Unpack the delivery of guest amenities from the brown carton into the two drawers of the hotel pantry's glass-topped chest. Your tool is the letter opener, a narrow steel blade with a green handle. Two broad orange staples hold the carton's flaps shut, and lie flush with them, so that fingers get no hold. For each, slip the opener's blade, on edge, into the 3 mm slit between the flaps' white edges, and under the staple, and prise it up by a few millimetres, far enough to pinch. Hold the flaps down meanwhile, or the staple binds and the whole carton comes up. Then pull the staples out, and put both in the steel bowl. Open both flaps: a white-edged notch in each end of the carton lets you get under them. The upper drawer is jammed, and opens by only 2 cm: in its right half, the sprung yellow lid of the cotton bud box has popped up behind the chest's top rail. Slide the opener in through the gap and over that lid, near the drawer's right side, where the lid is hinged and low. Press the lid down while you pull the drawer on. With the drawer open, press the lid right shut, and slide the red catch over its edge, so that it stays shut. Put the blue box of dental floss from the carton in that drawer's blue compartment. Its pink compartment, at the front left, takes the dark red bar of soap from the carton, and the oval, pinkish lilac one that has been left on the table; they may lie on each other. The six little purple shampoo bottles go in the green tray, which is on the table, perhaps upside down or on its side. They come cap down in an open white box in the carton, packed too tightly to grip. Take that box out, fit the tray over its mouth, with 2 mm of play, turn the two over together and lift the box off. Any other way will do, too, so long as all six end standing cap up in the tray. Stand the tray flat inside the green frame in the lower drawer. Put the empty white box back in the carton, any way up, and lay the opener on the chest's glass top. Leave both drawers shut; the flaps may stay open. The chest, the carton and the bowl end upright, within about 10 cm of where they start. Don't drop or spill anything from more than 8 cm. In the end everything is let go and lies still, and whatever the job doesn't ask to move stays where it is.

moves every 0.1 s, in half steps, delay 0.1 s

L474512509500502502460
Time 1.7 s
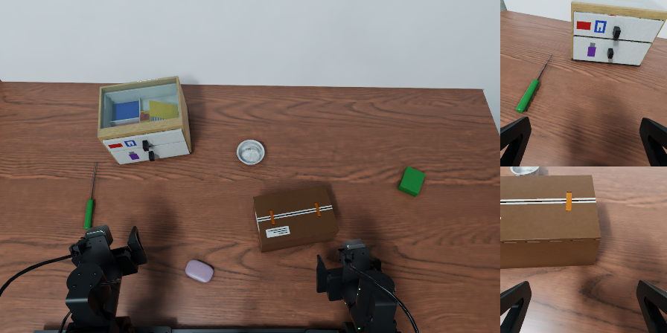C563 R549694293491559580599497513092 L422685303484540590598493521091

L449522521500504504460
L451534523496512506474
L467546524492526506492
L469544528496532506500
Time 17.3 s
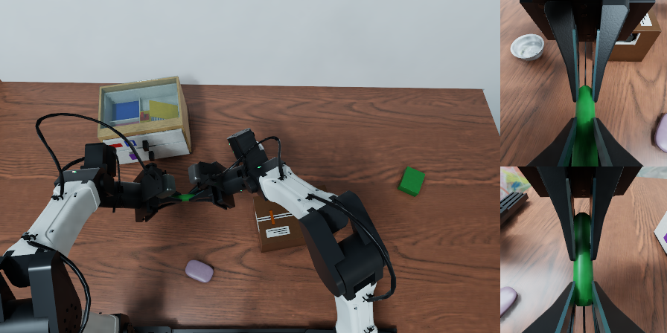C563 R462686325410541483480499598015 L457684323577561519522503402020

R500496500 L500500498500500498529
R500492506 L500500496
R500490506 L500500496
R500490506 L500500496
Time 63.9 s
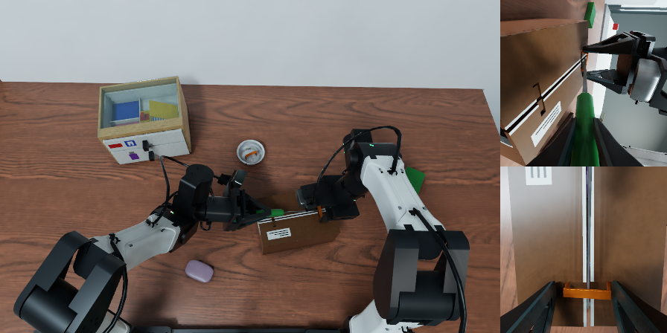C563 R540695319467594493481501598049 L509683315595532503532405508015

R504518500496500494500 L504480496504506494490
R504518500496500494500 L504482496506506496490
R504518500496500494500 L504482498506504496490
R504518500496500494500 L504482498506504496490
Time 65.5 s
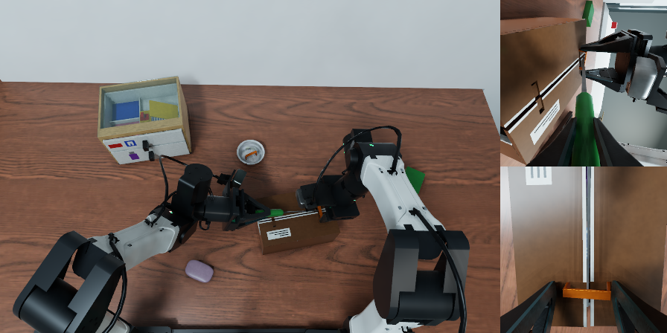C563 R540695319467594493481501598049 L509682315595531502531405508015

R504518500496500494500 L502490502
R504518500496500494500 L502490500
R504518500496500494500 L502490502
R504518500496500494500 L502490502
R504518500496500494500 L502492500
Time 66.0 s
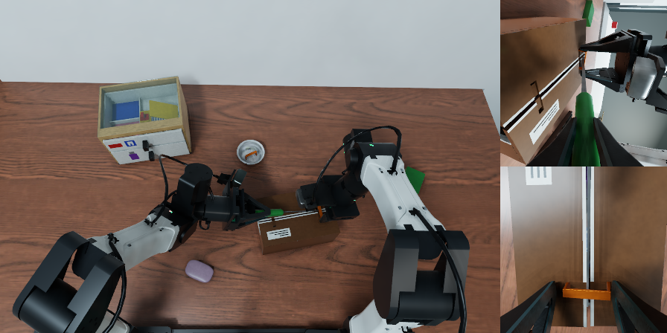C563 R540695319467594493481501598049 L509682315595531502531405508015

R504518500496500494500 L502492500
R504518500496500494500 L502492502
R504518500496500494500 L502492502
R504518500496500494500 L502494502
R504518500496500494500 L502494502
R504518500496500494500 L500496502
R504518500496500494500 L500496502
R504518500496500494500
R504518500496500494500
R504518500496500494460
R504518500496500494460
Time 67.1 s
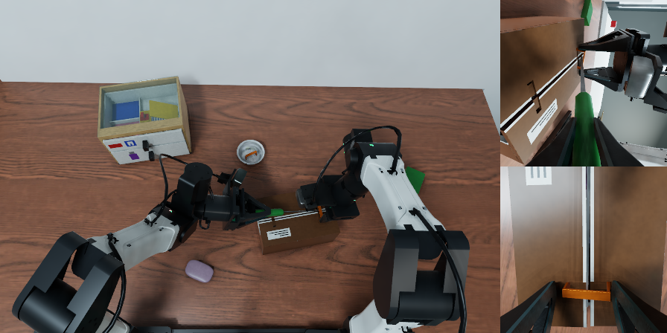C563 R540694319467594493481501598043 L509681315595530501530405507016

R506522496494500494463
R506522496494500494463
R506522496494500494463
R504522496494500494490
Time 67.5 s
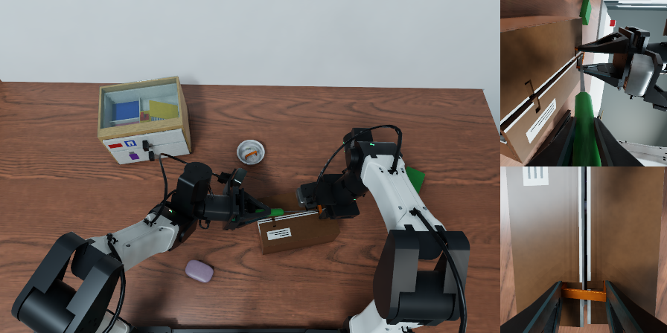C563 R540694320467594493481500598038 L509681315595530501530405507016

R506522496494500494490
R506522496494500494490
R506522496494500494490
R506522496494500494490 L488504503
R506522496494500494490 L476508503502502500490
R504520496494500496490 L466510500500506500490
R502516496496500496490 L458512498500508500490
R502514494 L459516490498510500490
R500512494 L461522480498514498490
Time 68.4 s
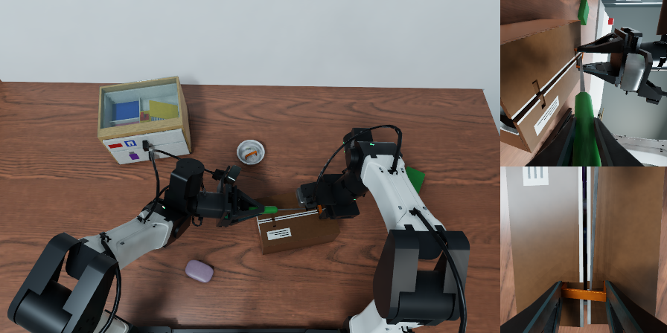C563 R540694320467594493481500598038 L506680316596529500529404504016

R500510494498500496490 L473534479492512500490
R500506494 L477586485477498513490
R500504494498500498490 L478630493459488524490
R498502494 L480640497455486528490
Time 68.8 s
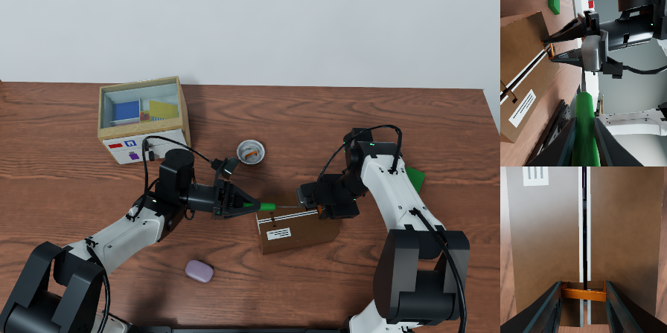C563 R540694320466594493482500598038 L503669314598519490518402488015

R498502494 L480640499455484528490
R500502494 L482636499455482528490
R500502494 L480634499456480530490
R500502496 L480632499456480530490
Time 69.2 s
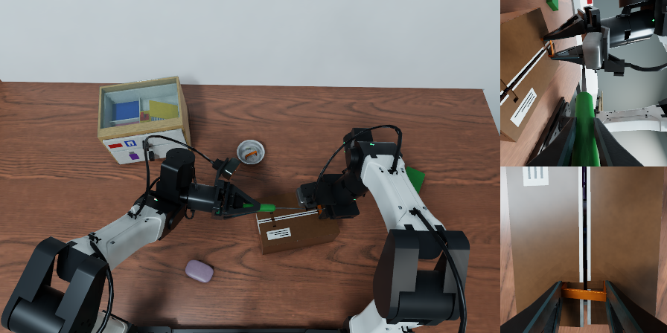C563 R540694320466594493482500598038 L503670314598518488517402487015

R500500496494500496490 L480632499456480530490
R502498496488500495490 L482632499456480530490
R500496500484500495490 L482624499459480528490
R500490504486500497490 L482606501469480526490
R500486504490500497490 L484578503477482521490
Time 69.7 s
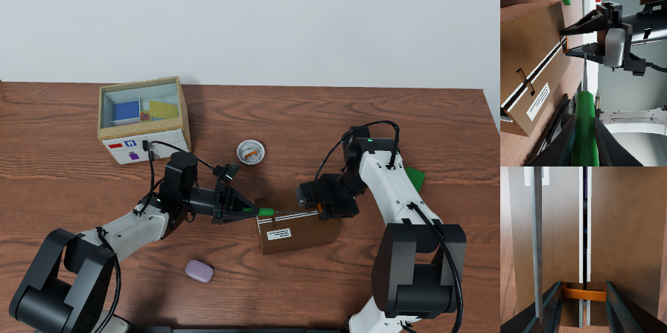C563 R540694319468594488482506598038 L502678313597522487521402498015

R500482502 L490546507489484515490
R498474502 L495522514499486510490
R498470506 L497514514500488508490
R497470510 L497512516502490508490
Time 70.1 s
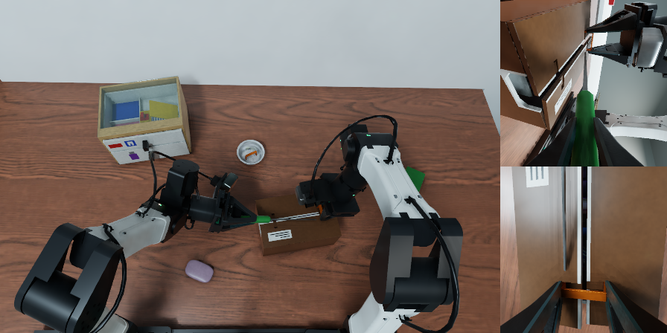C563 R541694318470594483482512598038 L501684311596525487526404507015

R495466510506500504490 L497514516502488508490
R495462512506500504490 L497514516503488510490
R495456512506500504490 L497516516503488510490
R495452514508500504490 L497514516503488510490
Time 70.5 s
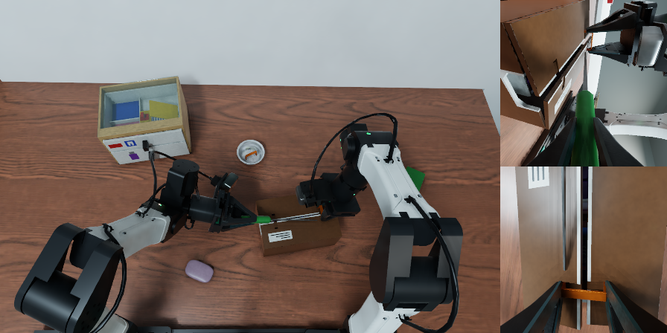C563 R541693318471594482482514597037 L501683311596524487525403506015

R493456516510500503490 L497516518503488510490
R493458516510500505490 L497518518503488510490
R491460517510500505490 L497520518501488510490
R491460517510500505490 L497520518501488510490
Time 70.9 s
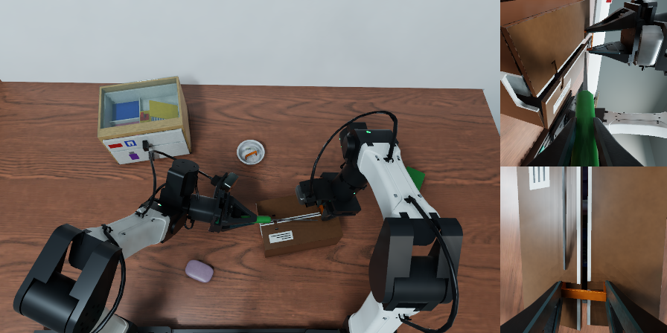C563 R541692318472594481482514597037 L501683311596524487525403506015

R491460517510500505490 L497518516501488510490
R493460516510500507490 L497518516501488510490
R491464515508502508490 L497520514501490510490
R489472511508500508490 L497522512498490508490
R488478507506502508490 L497524512498492508490
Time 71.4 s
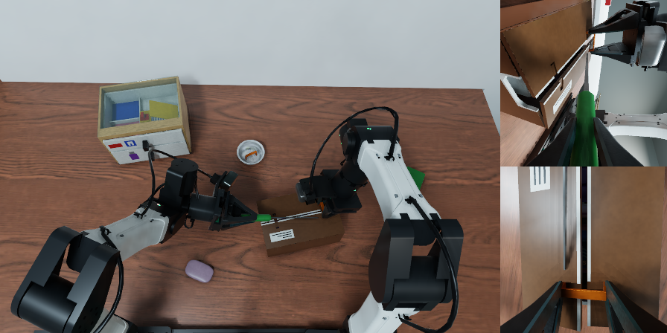C563 R541690319473595482481513597037 L501682312596524488525403503015

R488482505506502508490 L497526510494492508490
R488482505504502508490 L496526508494492508490
R490482505504502508490 L497526510494492508490
R490484503504502508490 L496526508494492508490
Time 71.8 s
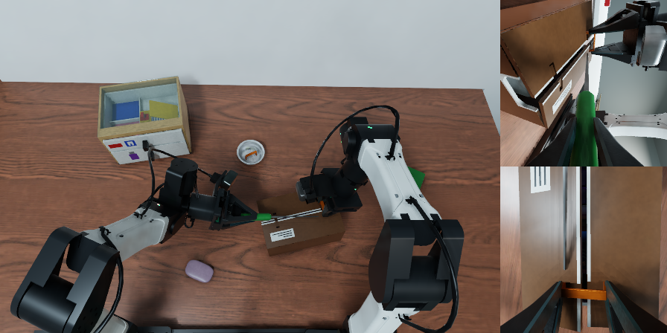C563 R541689319473595483481513597037 L502681312596524489524403502015

R490488501504502508490 L496528508494492508490
R490490501504502506490 L496528508494492508490
R490492501502500506490 L496530506493492510490
R490496501 L496532506493492510490
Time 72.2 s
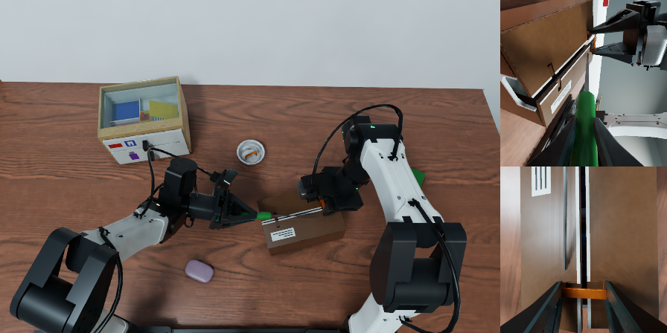C563 R541688320472595484482511598037 L502681312597523489524403501015

R492500500 L496532506491492511490
R494500500 L496534506491492511490
R494500500 L496532506491492511490
R494500498 L496532506491492511490
R494500498 L496534506491492511490
R494500498 L496532506491492511490
R494500498 L496532506491492511490
R494500498 L496534506491492511490
R496500498 L498534506491492511490
